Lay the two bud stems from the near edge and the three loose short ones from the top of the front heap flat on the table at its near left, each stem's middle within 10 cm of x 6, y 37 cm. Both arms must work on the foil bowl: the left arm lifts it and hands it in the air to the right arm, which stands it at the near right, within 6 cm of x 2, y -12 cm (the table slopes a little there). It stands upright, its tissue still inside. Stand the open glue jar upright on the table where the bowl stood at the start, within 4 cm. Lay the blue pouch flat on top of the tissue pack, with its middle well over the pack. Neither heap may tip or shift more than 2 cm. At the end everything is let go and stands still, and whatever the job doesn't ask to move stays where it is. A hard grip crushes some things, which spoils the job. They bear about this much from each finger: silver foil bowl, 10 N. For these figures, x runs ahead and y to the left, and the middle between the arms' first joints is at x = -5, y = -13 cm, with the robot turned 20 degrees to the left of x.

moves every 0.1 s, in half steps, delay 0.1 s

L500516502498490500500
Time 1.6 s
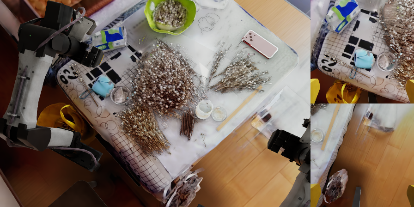C568 R603696293519591538589500454094 L444698374521587545588502453094

L500534502496480499500
L503562504494462499500
L500578502495446497500
L498588500495432497500
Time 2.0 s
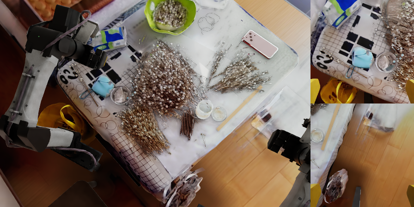C568 R603696293519591538589500454094 L445711375514589542595500468094

L492594502493424497500
L491596504493418497500
L491598506493416497500
L491602508493416497500
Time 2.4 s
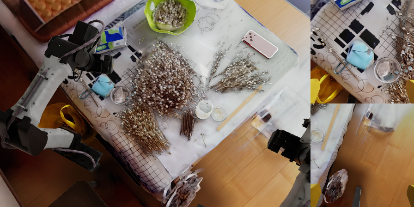C568 R603696293519591538589500454094 L446726374502592540600499499094

L494608509492416500500
L493610508492416500500
L496608509494416499500
L495594507496424501500
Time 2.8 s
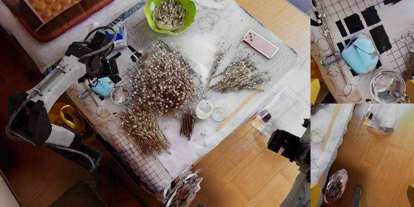C568 R603696293519591538589500454094 L446745374487595530593501537094

L495580505498432500500
L497558505502452500500
L497542505504468501500
L496532503505482503500
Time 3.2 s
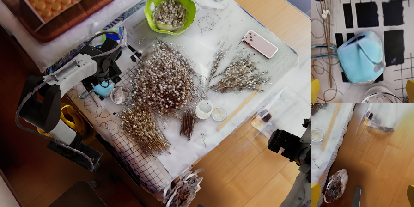C568 R603696293519591538589500454094 L446757373480595523579502561094

L496532503503490504500
L496522501501496504500
L496514501
L498506502
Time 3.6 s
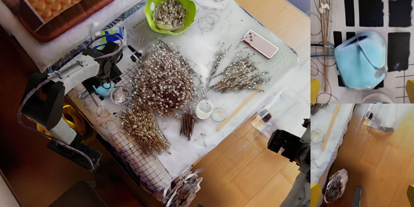C568 R603696293519591538589500454094 L446760373479595522577502563094

L498504502
L496504503
L498504502
L498504502
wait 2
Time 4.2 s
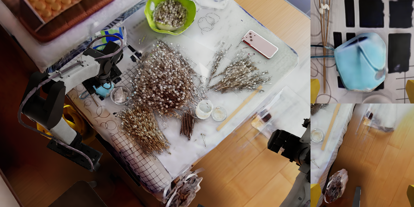C568 R603696293519591538589500454094 L446761374478595523577503564094

hold
hold
L496514499
L494528499
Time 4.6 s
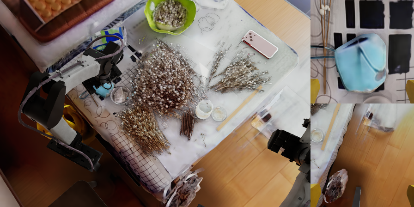C568 R603696293519591538589500454094 L446761374478595524577502564094

L489542498
L487548499
L489548498
L491544496
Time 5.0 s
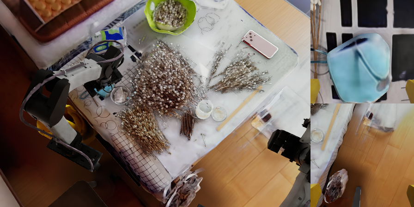C568 R603696293519591538589500454094 L446770374478595524577501564094

L493534497
L493528497
L494514501
L494506499
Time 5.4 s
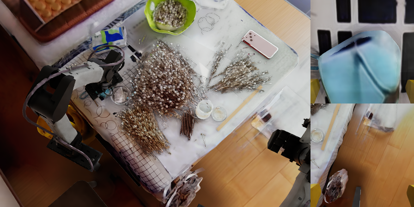C568 R603696293519591538589500454094 L445774373478595523577502564094

L494500501500500500495
L494500501500500500495
L496500503
L496498503
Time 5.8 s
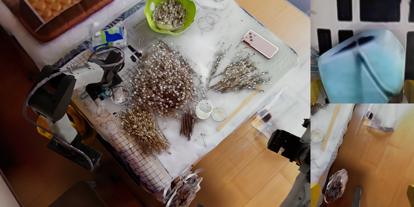C568 R603696293519591538589500454094 L445775373478595523577502564090

L496498503
L496498503
L496498503500500500494
L498498502500500500494
hold
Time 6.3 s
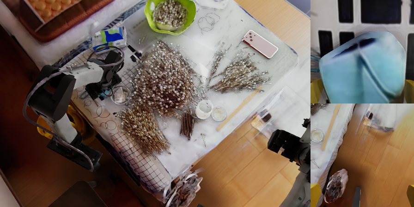C568 R603696293519591538589500454094 L445775373478595523577503564084

hold
hold
hold
L502498502500500500485
L502498502500500500485
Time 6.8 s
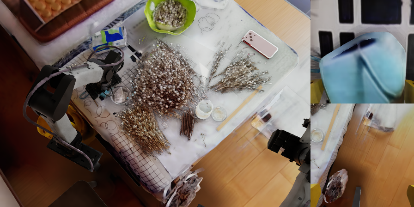C568 R603696293519591538589500454094 L445775373478595523577503564076

L500498502500500500492
L502498502500500500495
L502498502500500500495
L502498502500500500495
L507470515507500496505
L514440526513500493500
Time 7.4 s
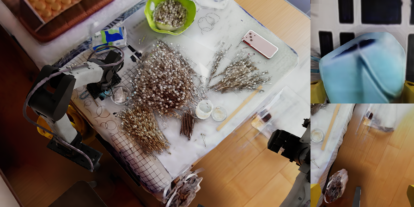C568 R603696293519591538589500454094 L445774373477595523577503564075

L512428520511500494500
L507424513509500494500
L503434504504500497500
L500444500502500500500
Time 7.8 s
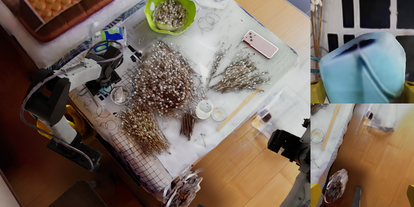C568 R603696293519591538589500454094 L445765373477595521577505564075

L503458505
L506470509507500496500
L506476509507500496500
L504478509507500496500
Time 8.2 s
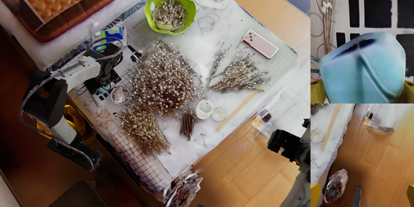C568 R603696293519591538589500454094 L444763372476595521577505564075

L506478509507500496500
L506478509507500496500
L504482509507500496500
L503490505
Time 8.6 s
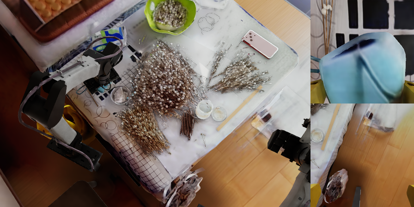C568 R603696293519591538589500454094 L445761374478595523577503564075

L500496502
hold
hold
L500480512500506500500
L503460522500510500500
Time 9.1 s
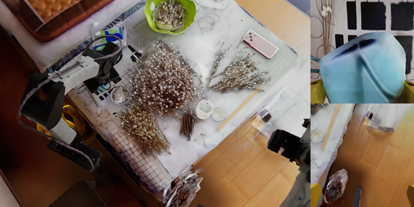C568 R603696293519591538589500454094 L445759374478595523578503563075

L507434552504520499500
L509420574504528501500
L512436598502534502500
L515466613499538504500
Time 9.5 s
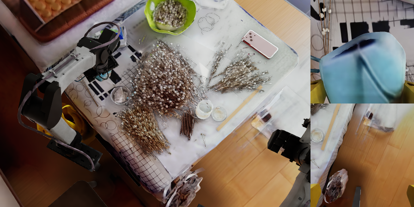C568 R603696293519591538589500454094 L446745386481593532583498556075

L514506618493538506500
L517526619491540506500
L519530623493540504500
L522528626494540501500
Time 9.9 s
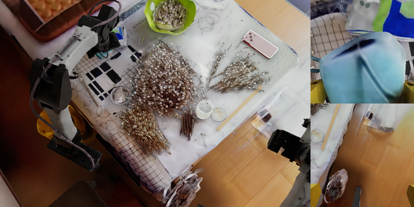C568 R603696293519591538589500454094 L448743411484592536592500540075

L523528620494538501500
L521530612494538501500
L519540582492530500500
L516548558492524500500
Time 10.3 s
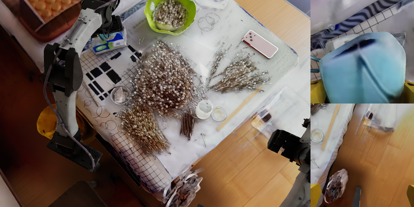C568 R603696293519591538589500454094 L450743429488591540597501526075

L513554534489516498500
L511558524491512498500
L508562517491508496500
L508564517491506496500
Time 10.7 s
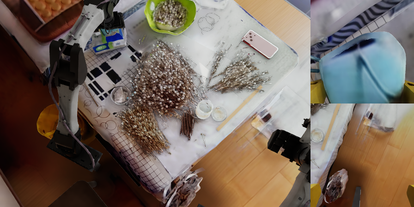C568 R603696293519591538589500454094 L450747433489591539598502521075

L507556513491504496500
L508548509493504495500
L508536509495502495500
L508532507495502495500
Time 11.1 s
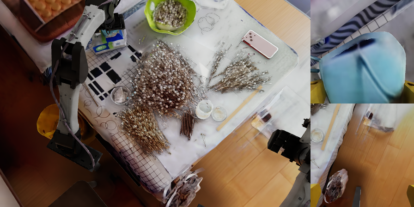C568 R603696293519591538589500454094 L451749433489592538598503521075

L507532505495502495500
L507532505495502495500
L505530503495502497500
L504522501
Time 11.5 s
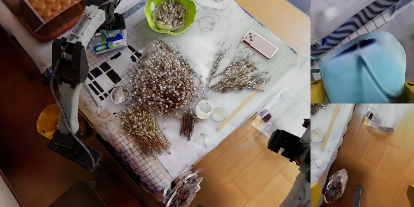C568 R603696293519591538589500454094 L451752434491592537598502520075

L502512500
L502506500
L502506500
L500506500
L500504500
L500504500
L500504500
L500504500
L500504500
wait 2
L500504498498500500520
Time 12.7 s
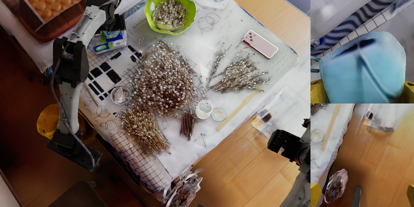C568 R603696293519591538589500454094 L451753434491592537598502520075

L500504498498500500520
L500502498500500500511
L500490500
L500488498
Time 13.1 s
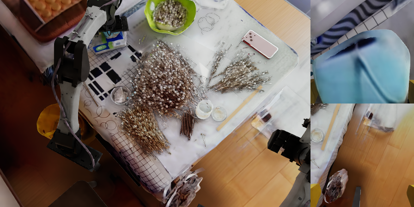C568 R603696293519591538589500454094 L451755434491593535598502520093

L500488498
L502466500504500499500
L502446502506500499500
L504430489
L506422478504500499500
L514434448501522504494
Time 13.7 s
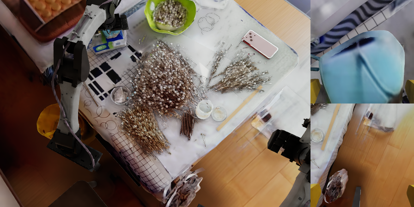C568 R603696293519591538589500454094 L451752432490594533598503520093

L523436434505544505494
L529448412504564507490
L538464398500576510493
L539482394496580511490
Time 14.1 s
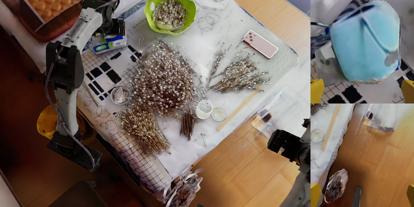C568 R603696293519591538589500454094 L452745419496594535599507492080

L539488394495582513493
L538488396495582513491
L538488396497582513493
L538488396498582511490
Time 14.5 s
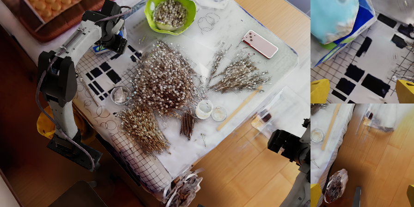C568 R603696293519591538589500454094 L457746403503595530588512454067

L538488396498582511493
L536490397496582511490
L535492395496582511493
L535498393494582511491
